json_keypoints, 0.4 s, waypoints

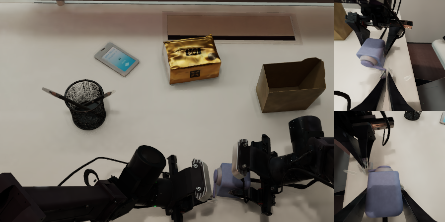R 335 -160 50, 4 70 -71, 100 -8 -2, 57. L 287 -93 51, 11 -87 -48, -99 -14 2, 5. Camera 27 4 866, 50 0 -87, 5 -100 3
{"right": {"points": [330.1, -244.2, 135.3, 296.2, -156.9, 50.9, 373.4, -163.0, 49.1]}, "left": {"points": [274.3, 11.2, 108.7, 275.0, -94.7, 50.9, 299.8, -91.3, 50.5]}}

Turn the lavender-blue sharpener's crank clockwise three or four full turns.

{"right": {"points": [329.6, -244.3, 135.7, 302.3, -157.9, 50.5, 367.2, -162.9, 49.5]}, "left": {"points": [282.9, 10.8, 91.7, 288.7, -95.0, 34.0, 313.2, -90.5, 33.5]}}
